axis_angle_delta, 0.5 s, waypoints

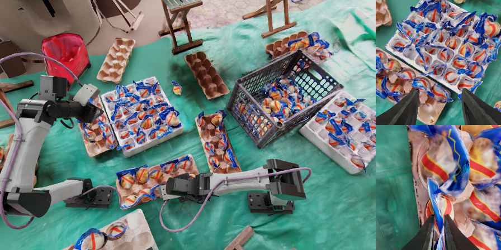R 43 21 77, 23 43 -87, 89 27 37, 10. L 284 341 292, 52 -30 -80, -50 -87 0, 46. Camera -132 -14 966, 47 -1 -88, 3 -100 2

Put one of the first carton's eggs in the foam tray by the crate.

right position: 0.0 0.3 4.2; rotation: -0.79 0.07 -0.60 1.0; gripper: 0.4
left position: 0.0 0.1 0.0; rotation: -0.78 -0.02 0.62 0.4; gripper: 4.7
